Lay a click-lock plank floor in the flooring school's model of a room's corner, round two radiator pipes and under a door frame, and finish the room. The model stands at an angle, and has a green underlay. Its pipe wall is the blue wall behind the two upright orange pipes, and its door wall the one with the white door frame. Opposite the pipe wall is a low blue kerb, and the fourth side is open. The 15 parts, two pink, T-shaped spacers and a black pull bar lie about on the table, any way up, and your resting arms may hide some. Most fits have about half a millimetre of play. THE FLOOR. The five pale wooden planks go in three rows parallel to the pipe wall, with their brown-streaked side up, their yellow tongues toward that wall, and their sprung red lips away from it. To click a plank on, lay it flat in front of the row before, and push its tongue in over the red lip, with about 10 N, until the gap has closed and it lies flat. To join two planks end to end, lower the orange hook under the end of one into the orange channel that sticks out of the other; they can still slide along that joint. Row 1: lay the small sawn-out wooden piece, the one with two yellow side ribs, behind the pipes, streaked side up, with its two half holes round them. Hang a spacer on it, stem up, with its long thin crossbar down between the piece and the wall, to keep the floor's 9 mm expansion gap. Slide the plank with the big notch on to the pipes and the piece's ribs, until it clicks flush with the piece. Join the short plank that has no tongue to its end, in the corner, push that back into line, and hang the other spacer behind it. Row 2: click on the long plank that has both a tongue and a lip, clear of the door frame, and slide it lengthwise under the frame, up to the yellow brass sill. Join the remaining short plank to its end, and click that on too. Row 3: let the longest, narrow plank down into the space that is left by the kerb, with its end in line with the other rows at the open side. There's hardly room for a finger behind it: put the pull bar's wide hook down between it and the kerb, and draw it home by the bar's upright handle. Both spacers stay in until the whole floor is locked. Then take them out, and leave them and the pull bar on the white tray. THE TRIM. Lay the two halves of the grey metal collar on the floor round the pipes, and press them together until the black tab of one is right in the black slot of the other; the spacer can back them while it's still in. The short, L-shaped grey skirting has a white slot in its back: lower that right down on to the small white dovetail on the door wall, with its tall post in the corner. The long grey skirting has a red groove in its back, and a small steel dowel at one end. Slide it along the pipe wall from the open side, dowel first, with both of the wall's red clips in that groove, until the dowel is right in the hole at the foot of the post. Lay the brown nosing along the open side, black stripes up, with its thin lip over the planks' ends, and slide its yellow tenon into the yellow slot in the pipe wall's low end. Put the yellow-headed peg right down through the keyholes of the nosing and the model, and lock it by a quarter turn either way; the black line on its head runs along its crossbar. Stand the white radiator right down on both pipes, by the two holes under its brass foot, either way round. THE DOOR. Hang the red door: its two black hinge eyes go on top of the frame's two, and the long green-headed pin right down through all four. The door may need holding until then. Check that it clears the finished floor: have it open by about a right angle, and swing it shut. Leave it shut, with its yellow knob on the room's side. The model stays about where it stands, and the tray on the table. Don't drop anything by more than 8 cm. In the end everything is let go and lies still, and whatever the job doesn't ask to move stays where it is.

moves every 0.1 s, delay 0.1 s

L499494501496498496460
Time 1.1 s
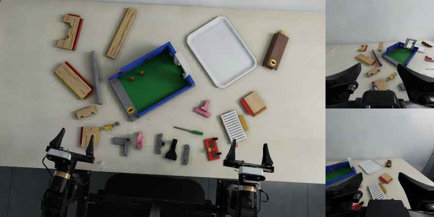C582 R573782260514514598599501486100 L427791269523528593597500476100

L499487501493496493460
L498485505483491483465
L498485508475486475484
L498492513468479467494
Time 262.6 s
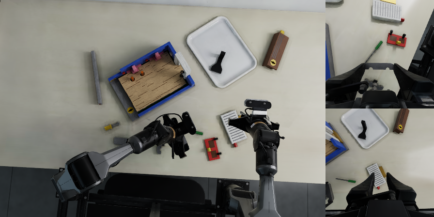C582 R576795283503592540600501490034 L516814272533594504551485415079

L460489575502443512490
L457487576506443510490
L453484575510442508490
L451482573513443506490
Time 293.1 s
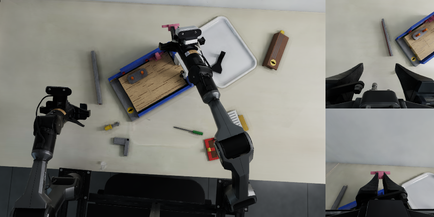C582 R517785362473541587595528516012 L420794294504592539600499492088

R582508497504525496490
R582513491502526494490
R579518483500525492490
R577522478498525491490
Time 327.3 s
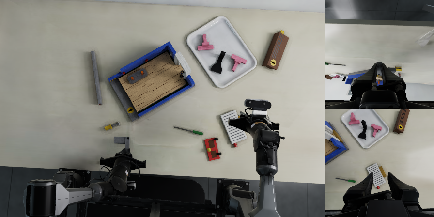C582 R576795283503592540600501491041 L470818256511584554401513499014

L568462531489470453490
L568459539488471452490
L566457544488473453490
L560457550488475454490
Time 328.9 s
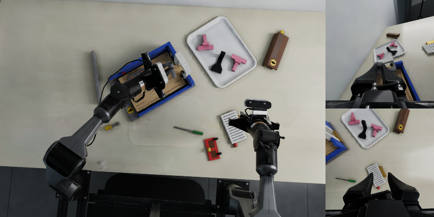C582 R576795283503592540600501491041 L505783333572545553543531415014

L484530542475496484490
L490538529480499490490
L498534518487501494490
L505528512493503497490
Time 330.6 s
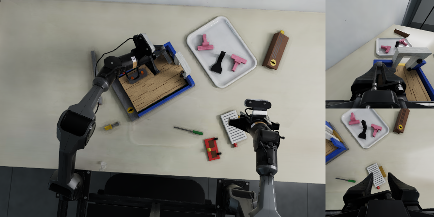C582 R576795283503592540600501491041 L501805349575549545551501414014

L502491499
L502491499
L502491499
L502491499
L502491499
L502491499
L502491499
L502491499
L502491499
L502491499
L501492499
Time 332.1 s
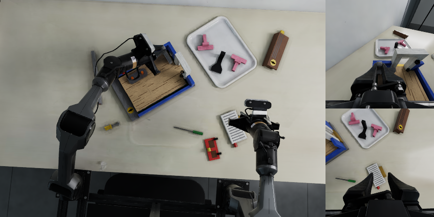C582 R576795283503592540600501491041 L501804349576548544550500414014

L500496501
L500496501
L500496501
L500496501
L500496501
L500496501
L500496501
L500496501
L500497500
L500497500
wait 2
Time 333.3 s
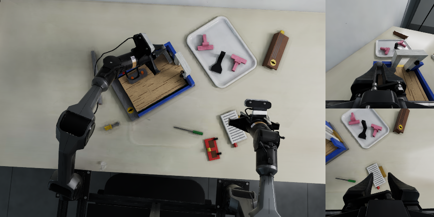C582 R576795283503592540600501491041 L501803349576547544550500414014

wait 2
L499500505
L498500509
L499502508
L501508503
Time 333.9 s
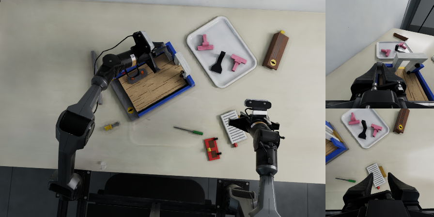C582 R576795283503592540600501491041 L501800351577545545550501413014

L504511504
L507510506
L509510506
L509510505
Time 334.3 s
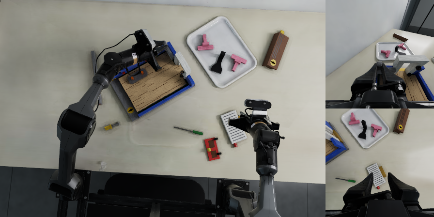C582 R576795283503592540600501491041 L503800352578545544550500413014

L506512503
L503514502
L503518501
L504523501499500503490
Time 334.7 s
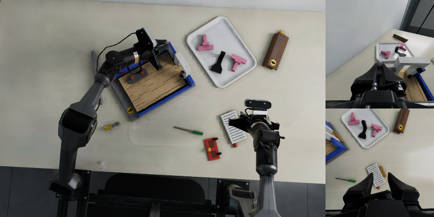C582 R576795283503592540600501491041 L504800352578545544550499413014

L504531501499500504490
L504538502498499504490
L504535502498499504490
L503526501498499503490
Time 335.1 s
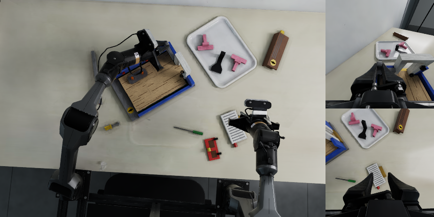C582 R576795283503592540600501491041 L505807352577547543549499413014

L502512501
L500505501
L500504501
L501505501
L501505501
L501504501
L501504501
L501505500
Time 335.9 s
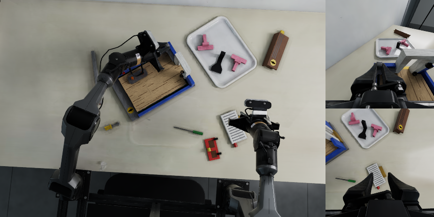C582 R576795283503592540600501491041 L505808353577548543549499413014

L501505501
L501505501
L501505501
L501505501
L501505500
L500504501
L500504501
L500502500500500501514
L500500500500500500511
L500500500500500500507
L500502499
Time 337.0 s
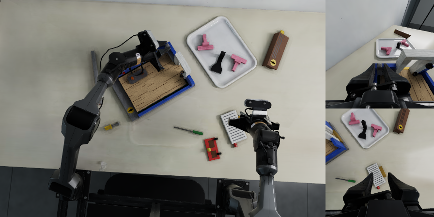C582 R576795283503592540600501491041 L505808353576548543549500413024

L491488495
L483473490
L485477490
L489488493
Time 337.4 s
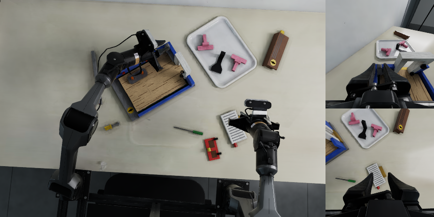C582 R576795283503592540600501491041 L502800352577547544550501413024

L495502495
L498509494497501502500
L498509495
L498508495
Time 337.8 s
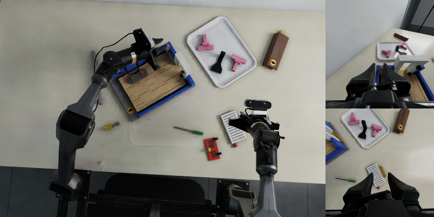C582 R576795283503592540600501491041 L501799352576547545550501413024

L498507495
L499506495
L499506496
L499506496
L499506496
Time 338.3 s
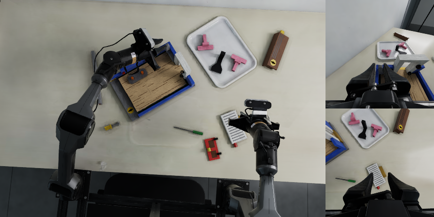C582 R576795283503592540600501491041 L501799352576547544550501413024

L499506496
L499506496
L499506496
L499506496
L499505496
L499505496
L499505496
L499496497500499499506
L499486497501498499506
L497480501503497498500
L496478505504494498500
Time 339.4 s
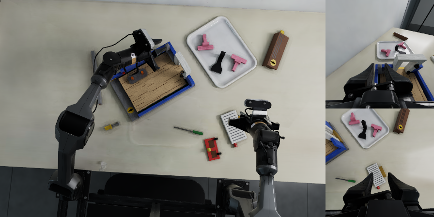C582 R576794283503592540600501491041 L501797351576546545550501413029

L483472511505485497500
L471466517505477495500
L449467519503466496500
L432472517500459497500
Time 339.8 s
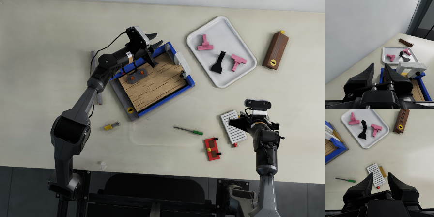C582 R576795283503592540600501491041 L495788354570541559564503423030

L421490504493455501500
L417506492487455504500
L423523476481462504500
L432532464478470503500
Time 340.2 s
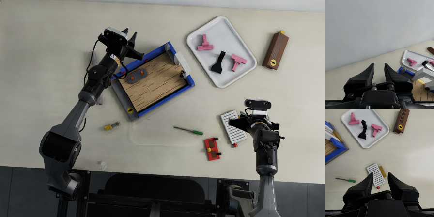C582 R576795283503592540600501491041 L466784355528549583595500468030

L443539452474477503500
L449542445472480503500
L455543439471482503500
L460544435471483503500
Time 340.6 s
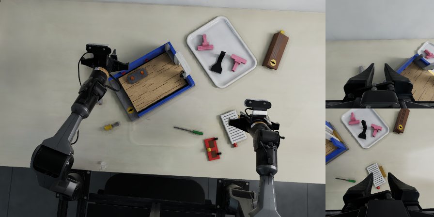C582 R576795283503592540600501491041 L451794340509569572599497490030

L468542432471486501500
L474541431472487500500
L481536436475490500500
L486533441477492499500
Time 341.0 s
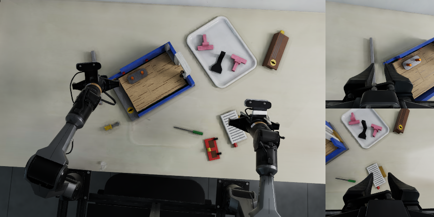C582 R576795283503592540600501491041 L440808316497589545600498509030

L491528452481495499500
L493525461485496499500
L495520473490497499500
L496517481493498500500
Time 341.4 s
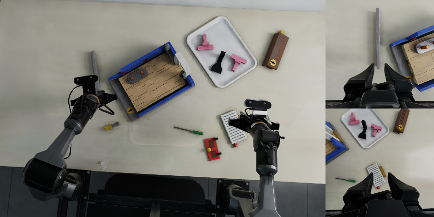C582 R576795283503592540600501491041 L438815303496595530599499515030

L497511489496499500500
L498507494
L499505496
L499505497
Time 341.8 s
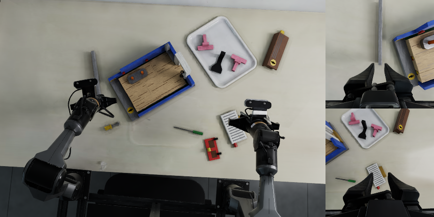C582 R576794283503592540600501491041 L438817301496596527599500515030

L499505497
L500504497
L499505497
L499505497
L499504497
L499505497
L499505497
L499504497
L499504497
L501512498
L501519499
L502523500
L501522499
L500516499
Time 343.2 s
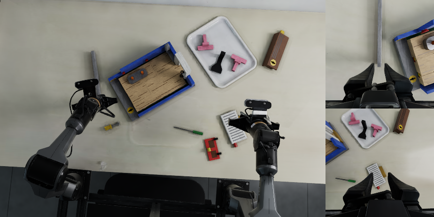C582 R576795283503592540600501491041 L438821302497596527599498517030

L499513498
L499513498
L498515498
L498515498
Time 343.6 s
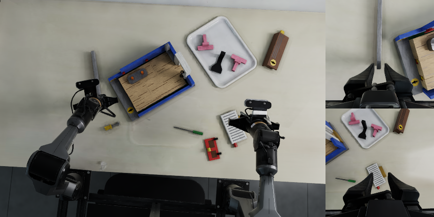C582 R576795283503592540600501491041 L438824302497596528599498517030

L498515498
L498513498
L498510497
L498508497
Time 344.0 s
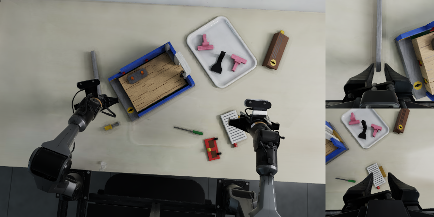C582 R576795283503592540600501491041 L439826303497596528599498516030

L498507496
L498506496
L498506496
L498506496
L497506496
L498506496
L498505497
L499505498
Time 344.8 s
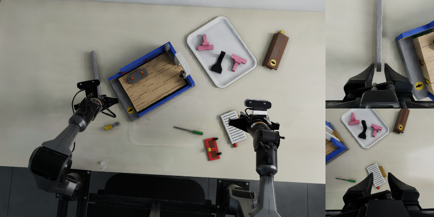C582 R576794283503592540600501491041 L438827302497596527599499516030

L499505497
L499504497
L498504498
L498504498
L499504498
L499504498
L499504498
L499504498
L499504498
L499504498
L499503498
L499502498
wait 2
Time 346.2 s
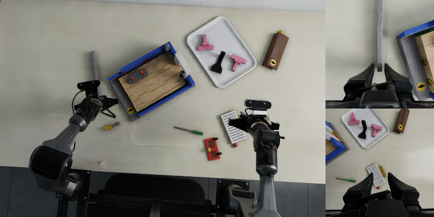C582 R576795283503592540600501491041 L438828302496596526599499516030

hold
L500500500500499500470
L500500500500499500470
L500500500500499500486
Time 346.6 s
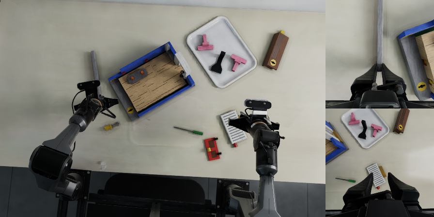C582 R576794283503592540600501491041 L438828302496596526599500516013

L500500500500500500489
L500500500500500500489
L500500500500500500489
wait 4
L500490500
L500480500
L494468500498504501490
L489459503498508502490
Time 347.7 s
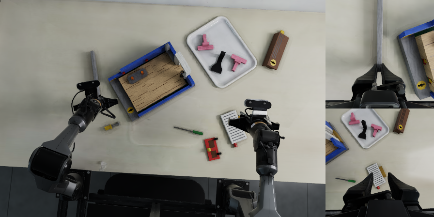C582 R576794283503592540600501491041 L437826301495597526599501515012

L477457502496518503490
L469459500494526504490
L466464496493533503490
L467467494493538501490
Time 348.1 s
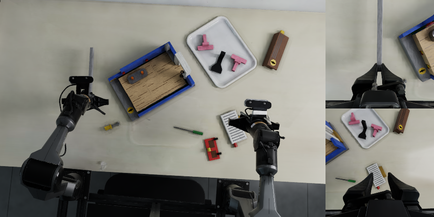C582 R576794283503592540600501491041 L429814301496598520600505494012

L471471492496541498490
L475473492498543496490
L480477493502544494490
L483481495504544493490
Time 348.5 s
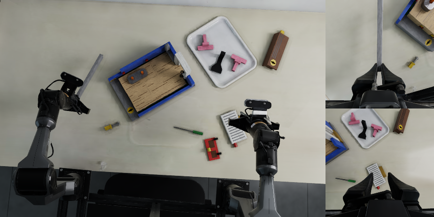C582 R576794283503592540600501491041 L416806298507599513584501445012

L488491496507541493490
L492500498508537493490
L499515501506525494490
L506528502502515495490
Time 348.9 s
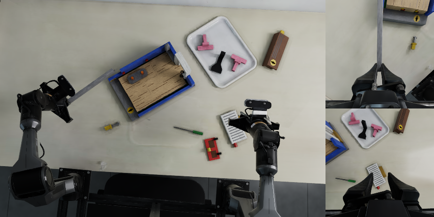C582 R576794283503592540600501491041 L412806297518597514557501418012

L507527504500506497490
L506520506501502498490
L506509506
L506503504
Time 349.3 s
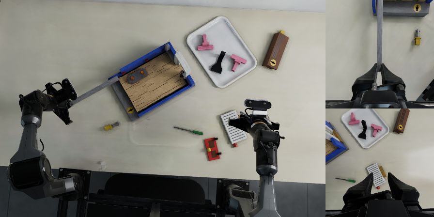C582 R576794283503592540600501491041 L412815298521597512550500413012

L505500502
L505499501
L505499501
L505499501
L505499501
L505499501
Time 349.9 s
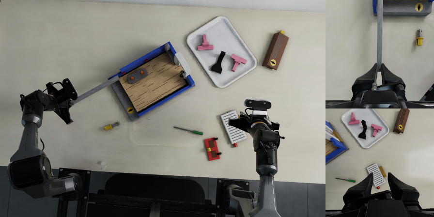C582 R576794283503592540600501491041 L413815298521597513550501413012

L504499501
L502499500
hold
hold
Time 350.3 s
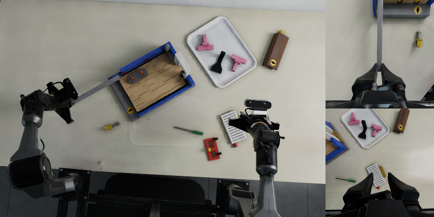C582 R576794283503592540600501491041 L414815299522597513550500413012

hold
L501505502
L501511505499499501490
L501512505
L500510504
L499506503500498501490
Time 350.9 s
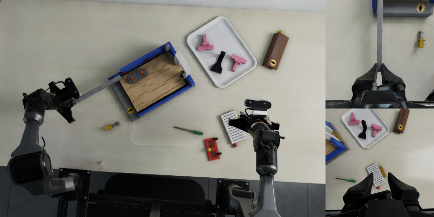C582 R576794283503592540600501491041 L414818300522597512550500413012

L499503502499497501490
L501501502
L502501503
L503501504
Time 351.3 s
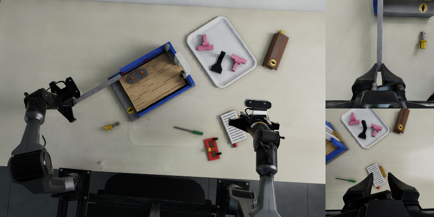C582 R576794283503592540600501491041 L415819300522597512551499414012

L504500506
L505500507
L505499508
L507499509
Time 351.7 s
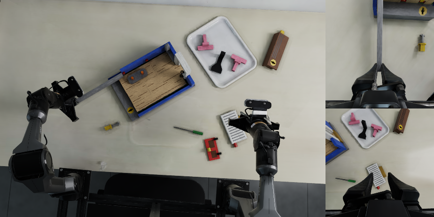C582 R576794283503592540600501491041 L417819301522597511552498415012

L509499510501501501490
L506499508
L502499506
L500498504
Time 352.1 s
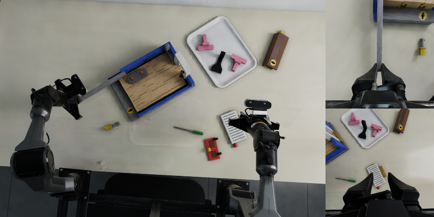C582 R576794283503592540600501491041 L419819302522597511552498415012

L499498504
L499499504
L499499504
L499498503
L498498503
L498499503
L499498503
L498498503
L498498503
L499498503
L505499507
L512499511
L519498515
L525498518
